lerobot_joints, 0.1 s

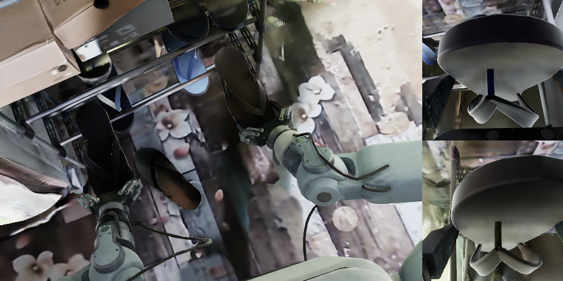R joints -16 29 -61 130 -96 5 -60, 426 -139 326, 74 15 -66, -21 98 0, 91. L joints 29 -16 56 -135 102 5 62, 385 231 319, 76 0 -65, 0 100 0, 94. Camera 159 53 1339, 22 -7 -97, -31 -95 0
{"right_j1.pos": -16.2, "right_j2.pos": 28.9, "right_j3.pos": -60.5, "right_j4.pos": 130.3, "right_j5.pos": -96.1, "right_j6.pos": 5.2, "right_j7.pos": -60.4, "right_grip.pos": 90, "left_j1.pos": 28.7, "left_j2.pos": -15.9, "left_j3.pos": 56.0, "left_j4.pos": -134.9, "left_j5.pos": 102.0, "left_j6.pos": 5.1, "left_j7.pos": 62.2, "left_grip.pos": 93}

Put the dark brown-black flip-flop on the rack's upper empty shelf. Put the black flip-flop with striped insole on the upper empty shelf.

{"right_j1.pos": -14.3, "right_j2.pos": 33.0, "right_j3.pos": -58.7, "right_j4.pos": 127.1, "right_j5.pos": -93.7, "right_j6.pos": 6.5, "right_j7.pos": -62.0, "right_grip.pos": 51, "left_j1.pos": 26.9, "left_j2.pos": -19.5, "left_j3.pos": 53.4, "left_j4.pos": -132.0, "left_j5.pos": 99.5, "left_j6.pos": 2.9, "left_j7.pos": 63.3, "left_grip.pos": 52}
